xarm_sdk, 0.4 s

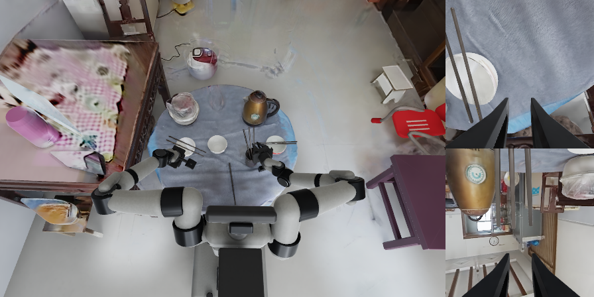R 451 -118 234, 90 32 -31, -33 94 0, 21. L 388 274 165, 20 -6 -98, -88 42 -21, 20. Camera -140 48 1279, 48 0 -88, 1 -100 0
right.set_servo_cartesian([450.7, -118.4, 234.4, 179.1, 72.1, -161.4])
right.set_gripper_position(199)
left.set_servo_cartesian([388.3, 273.9, 165.1, -168.0, 2.0, -115.2])
left.set_gripper_position(191)

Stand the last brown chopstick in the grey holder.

right.set_servo_cartesian([431.9, -117.9, 230.1, 178.7, 66.3, -162.8])
right.set_gripper_position(206)
left.set_servo_cartesian([388.2, 274.0, 165.0, -168.0, 2.0, -115.2])
